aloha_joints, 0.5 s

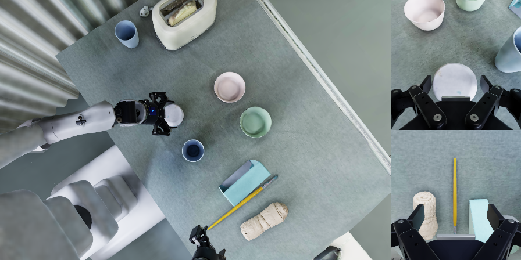R joints -110 -47 154 -118 130 -34 3, 342 -304 152, 31 1 -95, -2 100 0, 87. L joints -22 7 -24 -80 -71 -8 -58, 474 105 78, 51 -30 -81, -52 -86 0, 87. Camera 460 -43 1044, 4 6 -100, 81 -59 0
[-0.380, 0.119, -0.415, -1.394, -1.245, -0.148, -1.006, 0.99, -1.917, -0.815, 2.680, -2.054, 2.272, -0.587, 0.049, 0.99]

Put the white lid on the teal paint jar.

[-0.357, 0.161, -0.366, -1.657, -1.183, -0.111, -1.236, 1.00, -1.917, -0.815, 2.680, -2.054, 2.272, -0.587, 0.049, 1.00]
